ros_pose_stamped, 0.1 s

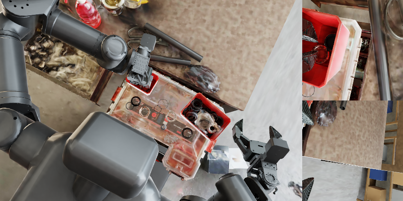R 378 -342 183, 78 21 -58, 27 -96 2, 95. L 307 85 58, -6 -2 -100, 23 -97 0, 18. Camera 148 -50 1061, 12 7 -99, 50 -87 0
right_pose: {position: {x: 0.3778, y: -0.3421, z: 0.1833}, orientation: {x: -0.882, y: -0.123, z: -0.452, w: 0.054}}
right_gripper: {position: 0.0946}
left_pose: {position: {x: 0.3071, y: 0.0853, z: 0.0584}, orientation: {x: 0.993, y: 0.117, z: -0.033, w: 0.005}}
left_gripper: {position: 0.0181}

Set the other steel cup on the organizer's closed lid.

left_pose: {position: {x: 0.3063, y: 0.0862, z: 0.0560}, orientation: {x: 0.993, y: 0.116, z: -0.032, w: 0.005}}
left_gripper: {position: 0.0190}
